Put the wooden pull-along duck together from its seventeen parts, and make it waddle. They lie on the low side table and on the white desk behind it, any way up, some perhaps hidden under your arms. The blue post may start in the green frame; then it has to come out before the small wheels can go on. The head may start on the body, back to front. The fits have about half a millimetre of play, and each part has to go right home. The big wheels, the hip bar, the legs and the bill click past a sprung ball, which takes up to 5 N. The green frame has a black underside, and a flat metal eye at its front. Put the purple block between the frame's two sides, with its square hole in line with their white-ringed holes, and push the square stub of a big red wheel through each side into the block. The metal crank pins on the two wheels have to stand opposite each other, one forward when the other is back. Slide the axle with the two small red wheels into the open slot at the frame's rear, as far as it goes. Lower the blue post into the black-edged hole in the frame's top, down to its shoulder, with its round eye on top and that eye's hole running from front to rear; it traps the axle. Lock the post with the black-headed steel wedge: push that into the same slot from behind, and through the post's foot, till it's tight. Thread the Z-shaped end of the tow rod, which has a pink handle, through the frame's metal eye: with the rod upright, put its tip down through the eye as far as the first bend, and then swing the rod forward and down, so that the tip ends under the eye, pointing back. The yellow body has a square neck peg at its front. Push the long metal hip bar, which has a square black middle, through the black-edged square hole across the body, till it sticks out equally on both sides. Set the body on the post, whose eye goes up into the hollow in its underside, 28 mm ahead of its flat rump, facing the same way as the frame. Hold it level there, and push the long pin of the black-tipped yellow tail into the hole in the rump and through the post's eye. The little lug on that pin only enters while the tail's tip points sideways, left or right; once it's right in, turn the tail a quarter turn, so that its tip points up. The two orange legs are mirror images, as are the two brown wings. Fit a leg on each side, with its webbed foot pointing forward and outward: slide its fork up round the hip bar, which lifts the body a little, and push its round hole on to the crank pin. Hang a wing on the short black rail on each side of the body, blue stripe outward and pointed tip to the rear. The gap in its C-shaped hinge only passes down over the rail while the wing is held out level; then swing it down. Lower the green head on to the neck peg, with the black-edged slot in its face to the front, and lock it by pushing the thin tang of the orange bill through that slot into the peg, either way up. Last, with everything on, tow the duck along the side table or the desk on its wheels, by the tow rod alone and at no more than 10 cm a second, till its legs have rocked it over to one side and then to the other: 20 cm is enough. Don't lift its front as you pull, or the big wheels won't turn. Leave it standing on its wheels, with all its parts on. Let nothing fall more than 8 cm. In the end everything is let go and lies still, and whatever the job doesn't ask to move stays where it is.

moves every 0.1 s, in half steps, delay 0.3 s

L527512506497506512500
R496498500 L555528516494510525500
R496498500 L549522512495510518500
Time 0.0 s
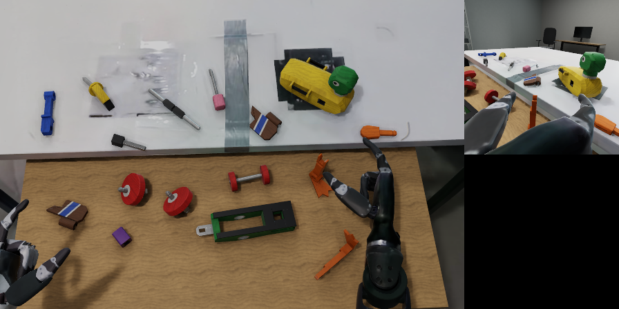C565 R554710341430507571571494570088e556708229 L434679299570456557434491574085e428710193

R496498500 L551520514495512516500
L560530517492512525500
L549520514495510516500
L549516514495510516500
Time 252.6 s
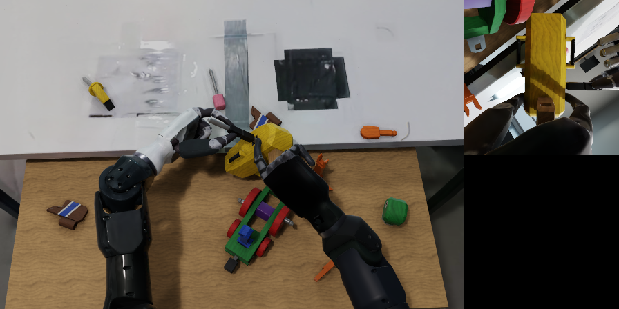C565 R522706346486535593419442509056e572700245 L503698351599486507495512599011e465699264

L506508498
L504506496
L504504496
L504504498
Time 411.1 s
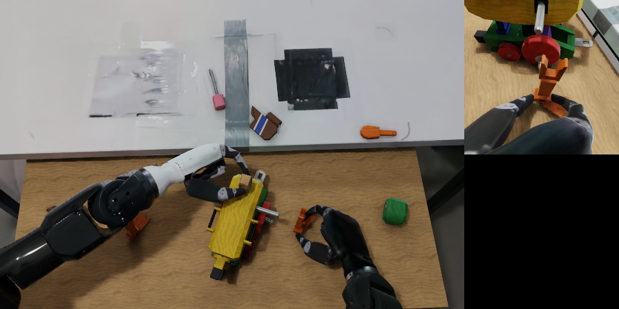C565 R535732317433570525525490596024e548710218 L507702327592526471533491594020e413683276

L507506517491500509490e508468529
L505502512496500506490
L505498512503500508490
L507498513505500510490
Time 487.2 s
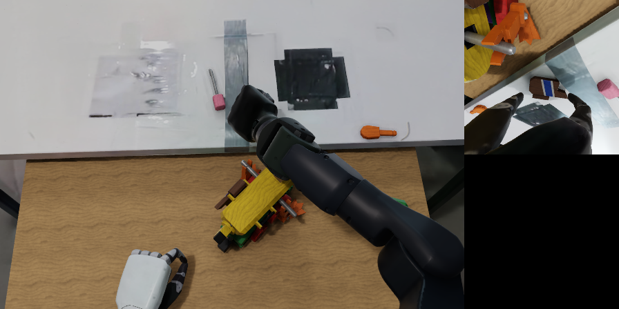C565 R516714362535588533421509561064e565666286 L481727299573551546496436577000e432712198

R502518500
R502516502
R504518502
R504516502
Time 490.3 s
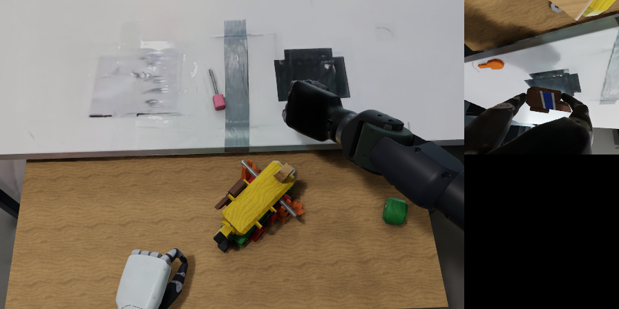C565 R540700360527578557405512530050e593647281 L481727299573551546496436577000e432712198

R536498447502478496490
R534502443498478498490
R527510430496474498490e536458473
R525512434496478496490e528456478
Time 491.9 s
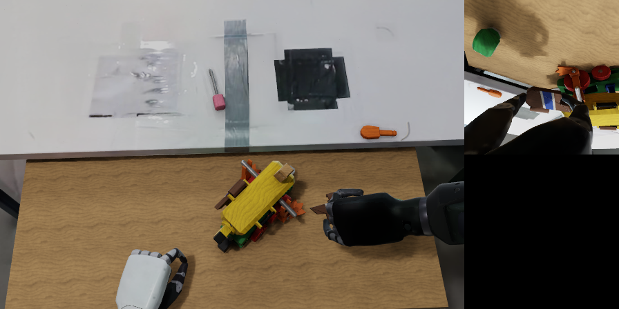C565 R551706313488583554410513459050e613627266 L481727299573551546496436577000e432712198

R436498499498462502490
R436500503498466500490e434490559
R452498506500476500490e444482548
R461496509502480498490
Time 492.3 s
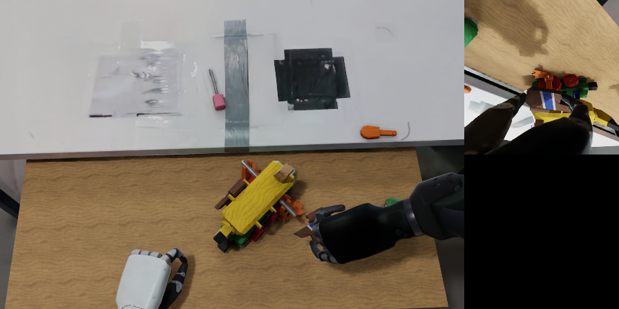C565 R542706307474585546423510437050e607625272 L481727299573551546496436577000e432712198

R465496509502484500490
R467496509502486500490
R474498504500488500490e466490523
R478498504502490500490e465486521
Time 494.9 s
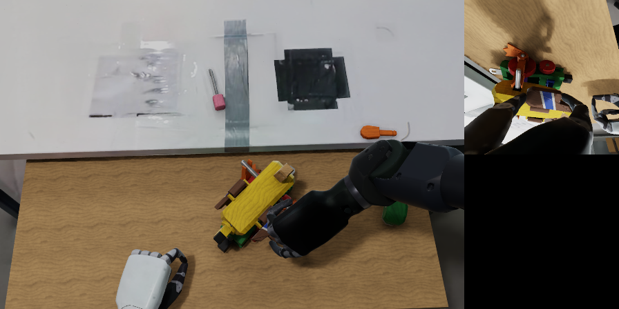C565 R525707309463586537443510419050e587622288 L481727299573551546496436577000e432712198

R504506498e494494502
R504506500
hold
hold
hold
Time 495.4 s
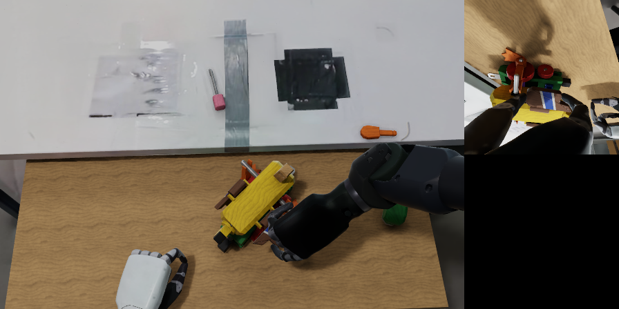C565 R525708308465587535442509419050e586622288 L481727299573551546496436577000e432712198

R500498502502502498490
R502498504
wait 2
R504502498
hold
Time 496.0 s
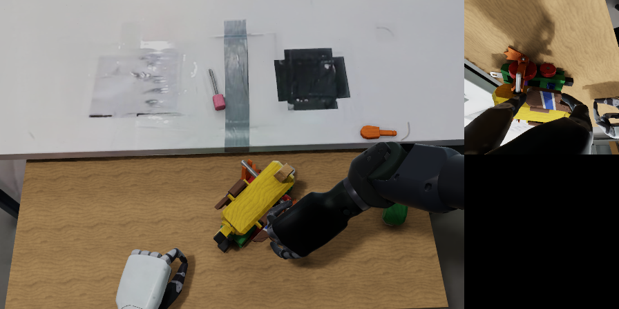C565 R525708309466586537442511419050e586621288 L481727299573551546496436577000e432712198

R502508500
R498512500500502498490
R498510500
R498510500
R500512498
R498518500
R498520502
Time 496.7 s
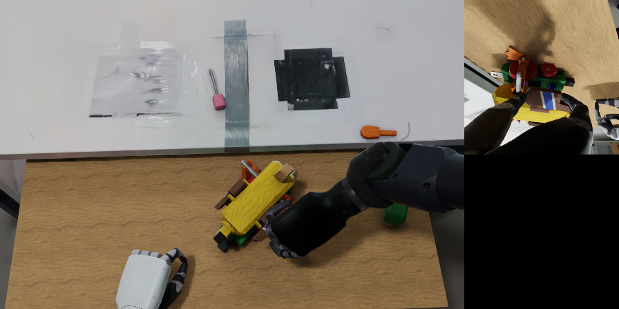C565 R525708309466587537441512420050e585621289 L481727299573551546496436577000e432712198

R498516502
R498510502
R498504502
hold
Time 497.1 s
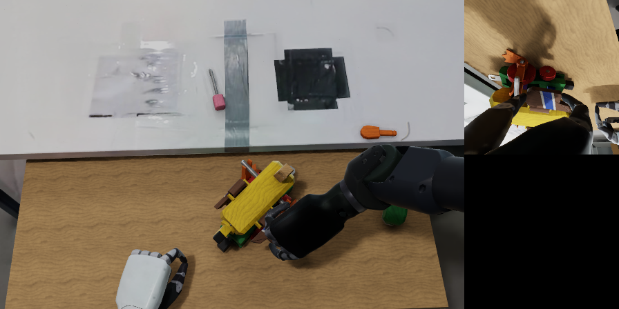C565 R525711309467587537441511420050e585623289 L481727299573551546496436577000e432712198

hold
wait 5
R500504502511498511490
R500508502522498520490
R504512496522502526490
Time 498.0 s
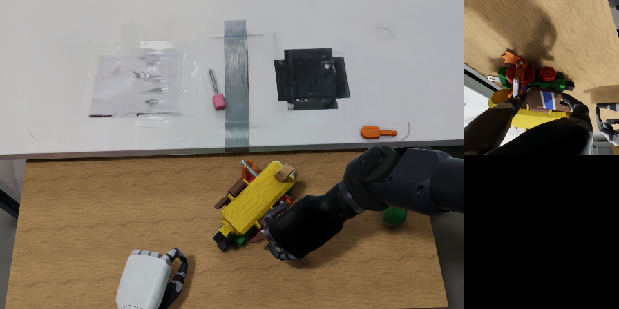C565 R524712309467587537441511420050e585624289 L481727299573551546496436577000e432712198

R504512496522504528490
R504514498522504528490
R502514500522504526490
R500514498520502527490e547576454
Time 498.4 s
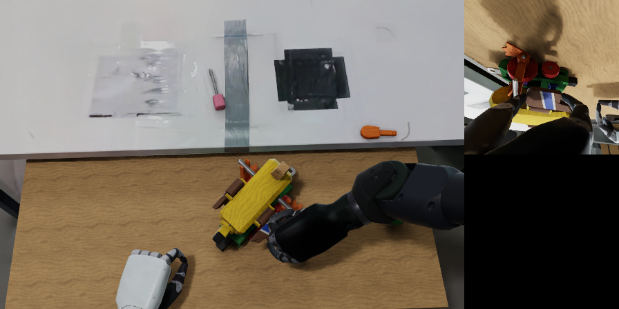C565 R524713310455576548441516421050e590629286 L481727299573551546496436577000e432712198

R498514498520502527490e544584450
R500514500520506531490
R500516498520504529490
R502514496511502515490
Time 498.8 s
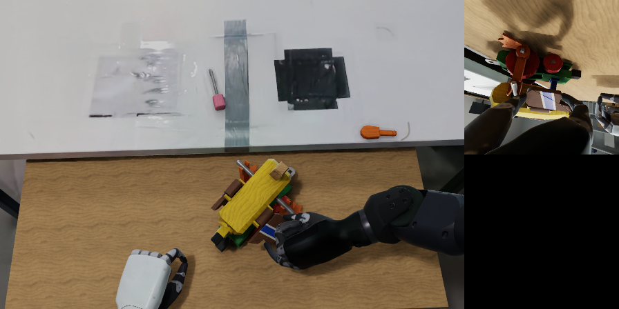C565 R523716310443557559439519423050e597640280 L481727299573551546496436577000e432712198

R504506498501504508490e512536475
R504504496
R504502500
R504502500
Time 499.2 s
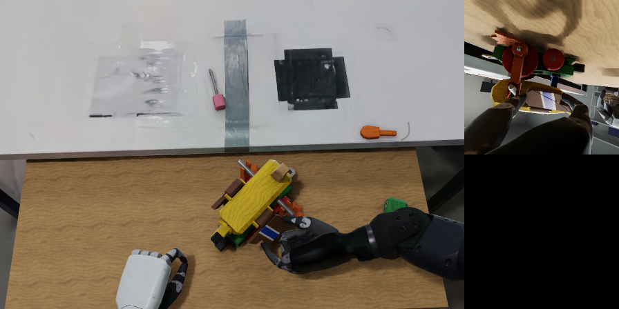C565 R523717310436541566435518426050e601653273 L481727299573551546496436577000e432712198

R504500500
hold
hold
hold
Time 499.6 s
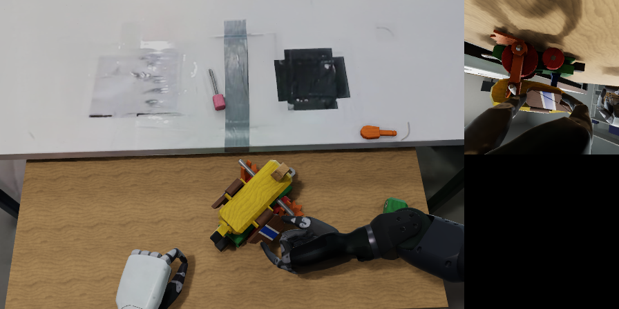C565 R523717310436540566435518426050e602654272 L481727299573551546496436577000e432712198

hold
R500500500500500500514
R500500500500500500513
R500500500500500500511
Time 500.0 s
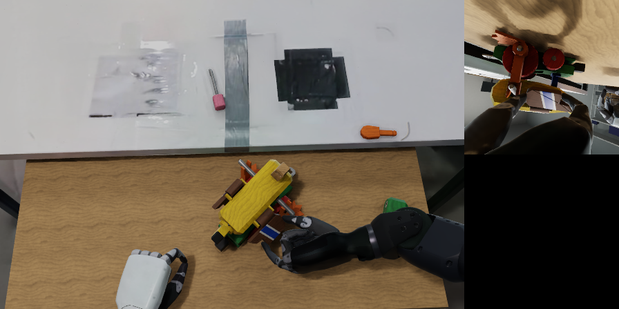C565 R523717311437541566435518426050e602654272 L481727299573551546496436577000e432712198

hold
hold
hold
R509496489
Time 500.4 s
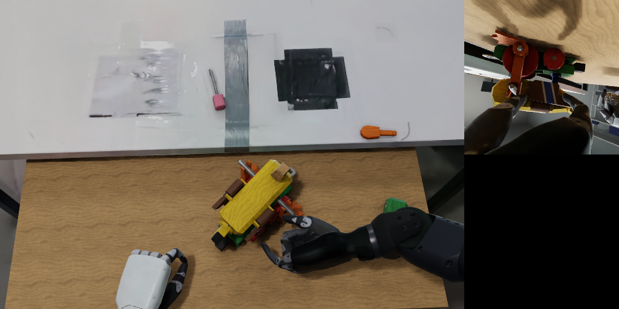C565 R523717311437540566435518426052e602654272 L481727299573551546496436577000e432712198

R519490481
R517492483
R515492487e526512468
R515492487e527520462
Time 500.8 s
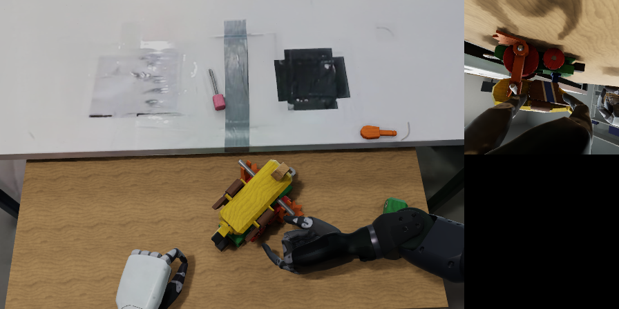C565 R524717310436541566435518426052e603654271 L481727299573551546496436577000e432712198

R515490485
R511496489
R507496489
R507494489e514518473
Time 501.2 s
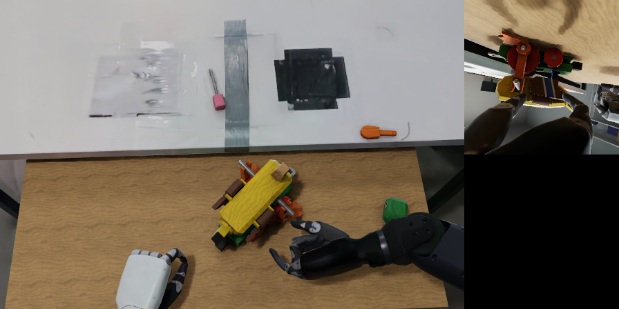C565 R527715307437541566435519426052e607654266 L481727299573551546496436577000e432712198

R509494489e515520467
R511494489
R509496487
R505498492
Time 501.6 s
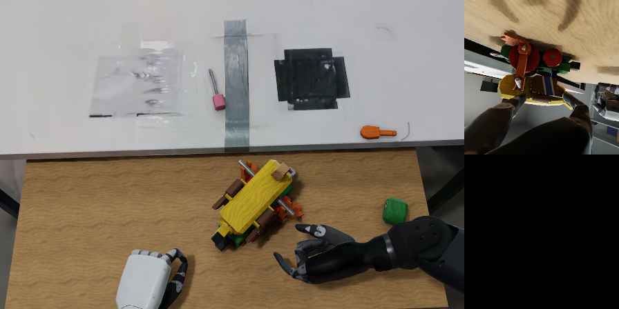C565 R529714305437541566435519426052e609655263 L481727299573551546496436577000e432712198

R502500496e503508490
Re501508492
hold
hold
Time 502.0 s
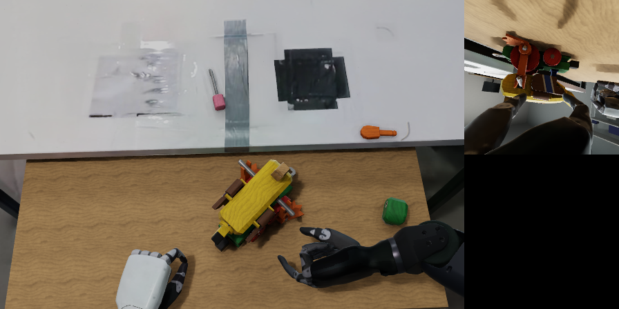C565 R530713304437541566435518426052e611656260 L481727299573551546496436577000e432712198

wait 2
R508498505490512501500
R517496513482526499500
R527496518480532498500
R533496513480530496500
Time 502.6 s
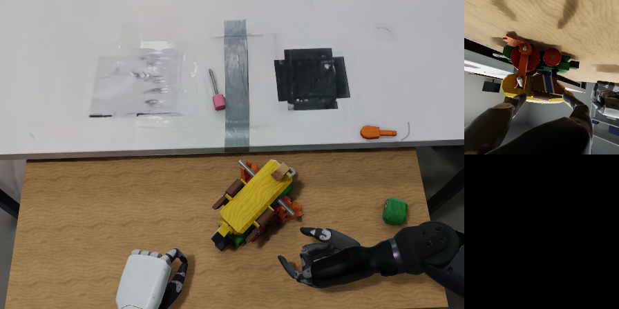C565 R530713304437542566434517427053e612657259 L481727299573551546496436577000e432712198

R541494513478530496500e522486472
R547492514479530494500e524482472
R557488516479532494500
R561488513477532494500
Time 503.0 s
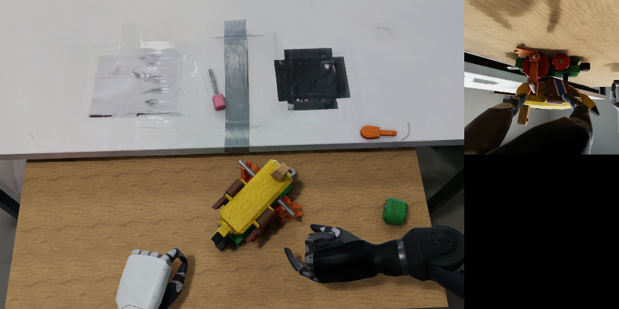C565 R535713306451552570421508439053e614654256 L481727299573551546496436577000e432712198

R565486515478530496500
R567484515480530496500
R570488519480530496500
R568490521480530496500
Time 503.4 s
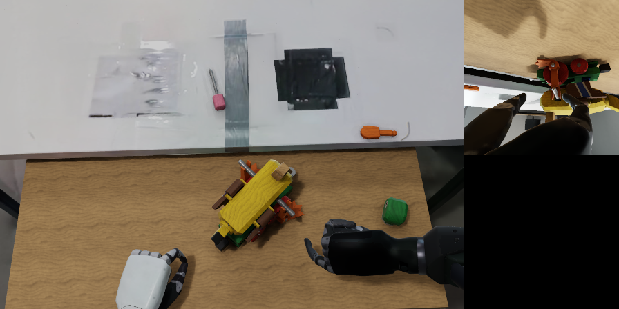C565 R545711308468565568410502456053e619650251 L481727299573551546496436577000e432712198

R562496523478530496500
R560500525478530496500e504464506
R554506526478530498500e501468514
R552512528480528496500
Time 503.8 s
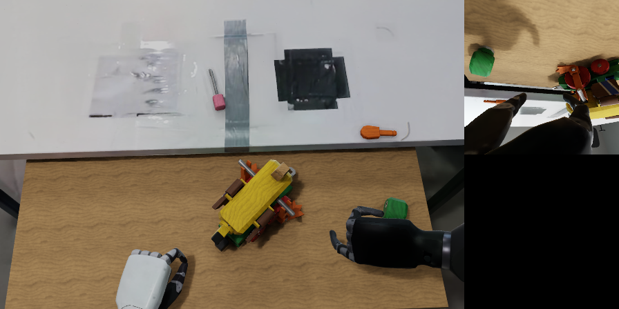C565 R556710310481577561403497475053e622645248 L481727299573551546496436577000e432712198

R550518528480530496500
R550520528478530496500
R548522526480528496500e490482525
R542518525484524497500e488478529
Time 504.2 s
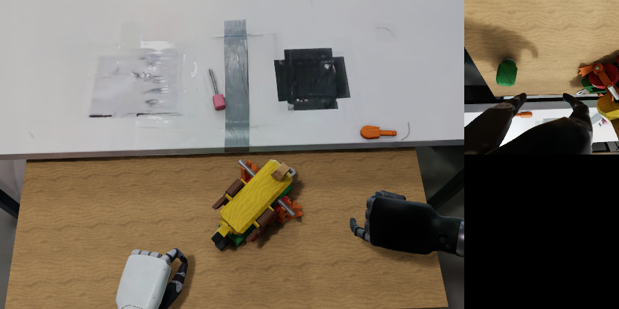C565 R565711314493586551400494496053e622640250 L481727299573551546496436577000e432712198

R536514523488518495500
R530508524492516495500
R521506516494514496500
R517506511494510498500e491484519
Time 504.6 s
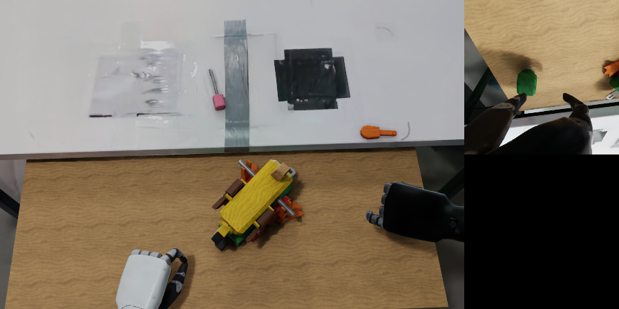C565 R574715318502592538401496514053e621638253 L481727299573551546496436577000e432712198

R517506509494508498500e490480521
R517504513496508496500
R513498517498508498500
R513502515498508498500
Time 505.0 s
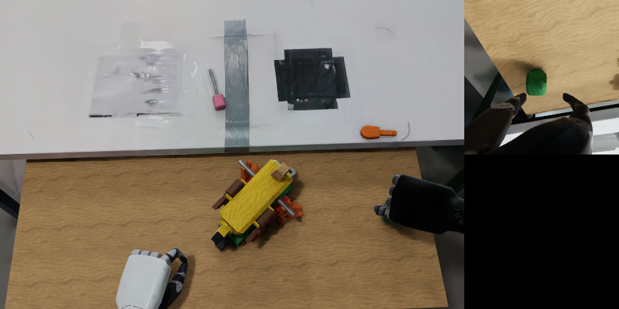C565 R578717319506594532403498523053e620637255 L481727299573551546496436577000e432712198

R513504509498506498500e491484517
R506504504e491484517
R502498506
R499494510
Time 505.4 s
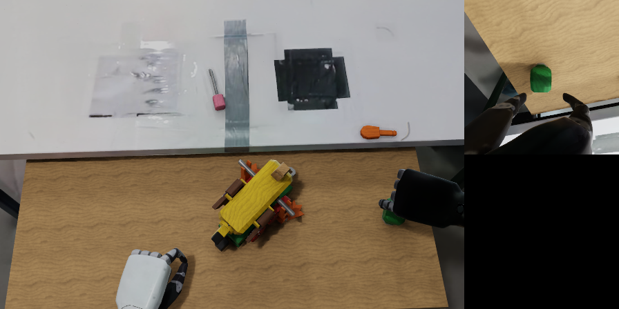C565 R580718321508595530404499528053e619635257 L481727299573551546496436577000e432712198

R501496508
R500498506
hold
hold
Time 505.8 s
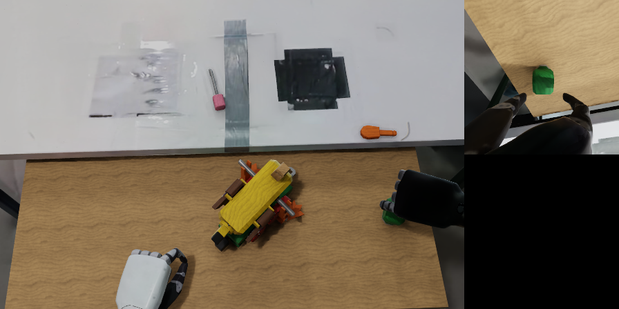C565 R581718321509595529404500528053e618633259 L481727299573551546496436577000e432712198

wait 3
R502518502
R502534504
R502536502
R502536498
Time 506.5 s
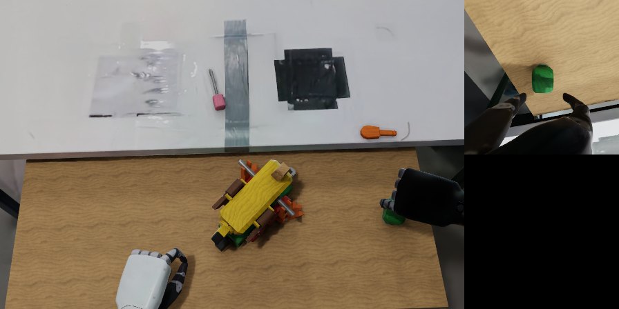C565 R581718322509595530404500529053e618634259 L481727299573551546496436577000e432712198

R502530500e485508519
R502526500e485504519
R502522498
R500512506
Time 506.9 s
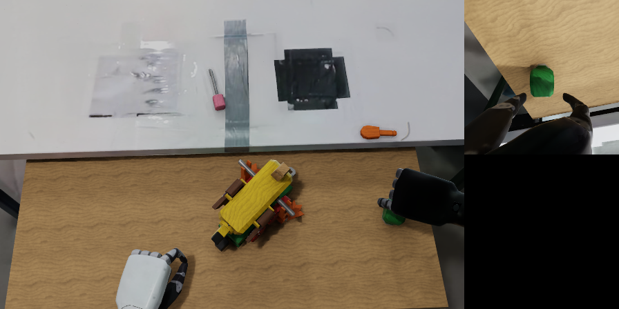C565 R581723324508595531404499529053e616637261 L481727299573551546496436577000e432712198

R498512506
R500516502
R500516500
R500512498e491500511
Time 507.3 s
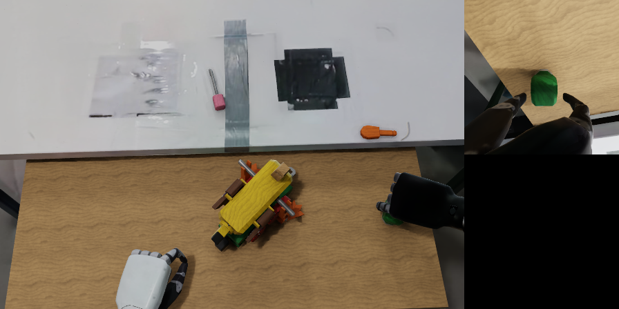C565 R582727324509595530404500529053e614639264 L481727299573551546496436577000e432712198

R500506496e493494511
R502504496498498498460
R498496502500500498460
R498498502500500500466
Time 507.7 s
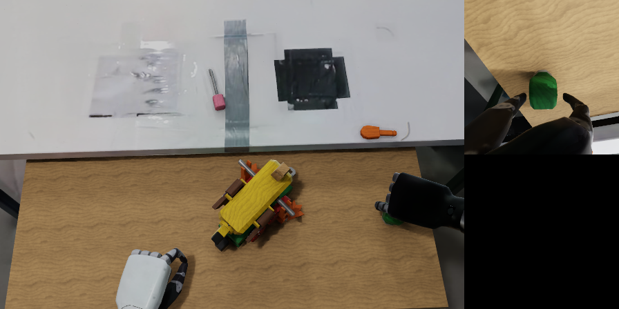C565 R582729324509595530404500529053e613640265 L481727299573551546496436577000e432712198

R500500500500500500468
R502500498500500500468
R500500498500500500468
hold
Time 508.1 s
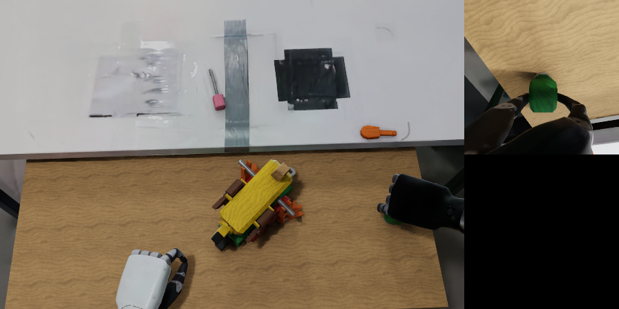C565 R582729324509595529404500529037e612639266 L481727299573551546496436577000e432712198

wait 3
R500476500
R502450500
R501422518502510498490
R501404536502518498490
R479394538506520500490
R465388537508518499490
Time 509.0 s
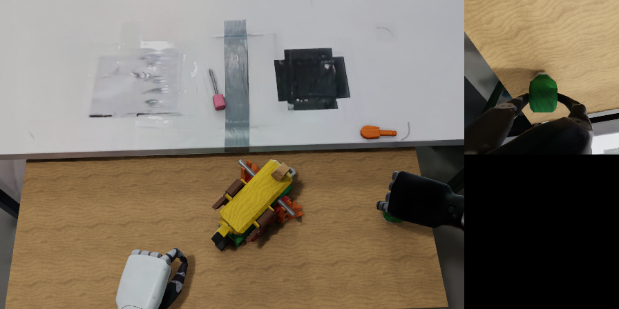C565 R581724324509595529405500530037e613635265 L481727299573551546496436577000e432712198

R439404521514516505490
R423416510523516506490
R418442498519518509490
R419458496515518509490
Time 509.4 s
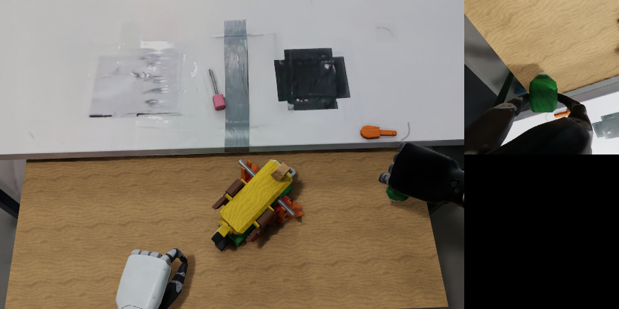C565 R577707330514594530410500544037e615624263 L481727299573551546496436577000e432712198

R438472499513514507490
R432476497507508510490
R430476501503510510490e489536515
R424472504503510510490e494572506
